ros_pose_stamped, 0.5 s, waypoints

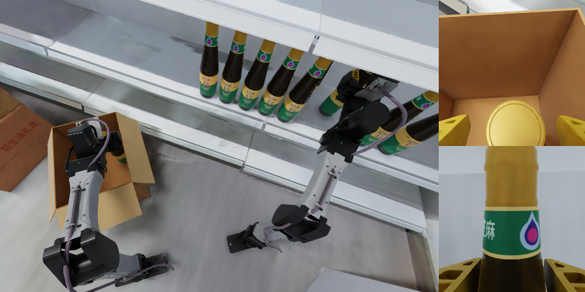R 376 -566 585, 78 -53 34, -55 -83 -1, 45. L 505 300 242, 79 11 -60, 14 -99 0, 65. Camera 65 -6 905, 43 -20 -88, -23 -97 11
right_pose: {position: {x: 0.3760, y: -0.5660, z: 0.5846}, orientation: {x: 0.550, y: -0.172, z: 0.783, w: 0.232}}
right_gripper: {position: 0.0451}
left_pose: {position: {x: 0.5050, y: 0.3000, z: 0.2422}, orientation: {x: -0.892, y: -0.061, z: -0.446, w: 0.032}}
left_gripper: {position: 0.0653}

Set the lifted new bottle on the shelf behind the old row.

right_pose: {position: {x: 0.3851, y: -0.5615, z: 0.5807}, orientation: {x: 0.558, y: -0.163, z: 0.783, w: 0.222}}
right_gripper: {position: 0.0000}
left_pose: {position: {x: 0.5048, y: 0.2998, z: 0.2455}, orientation: {x: -0.890, y: -0.060, z: -0.450, w: 0.031}}
left_gripper: {position: 0.0662}
